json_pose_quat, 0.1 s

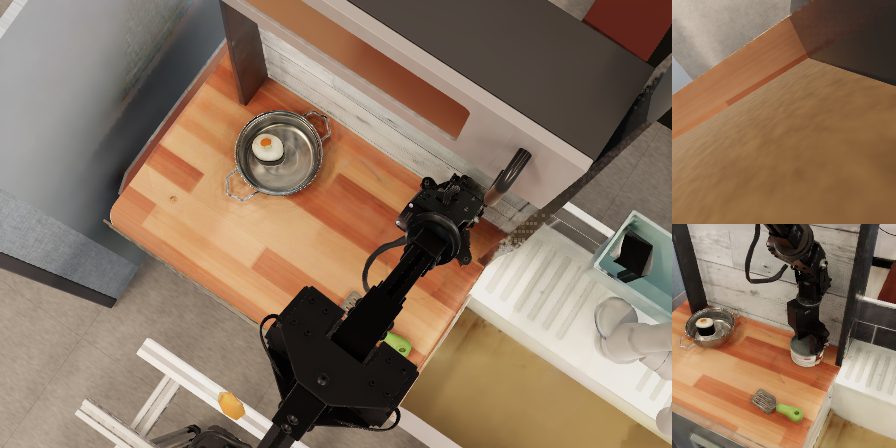R 356 -6 40, 3 0 -100, -47 -88 -1, 33. Camera 158 -7 1064, 13 9 -99, 59 -81 0
{"arm": {"position": [0.356, -0.006, 0.040], "rotation": [0.003, -0.970, 0.244, -0.012], "gripper": 0.033}}

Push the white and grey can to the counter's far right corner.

{"arm": {"position": [0.358, -0.021, 0.037], "rotation": [-0.003, -0.972, 0.235, 0.000], "gripper": 0.034}}
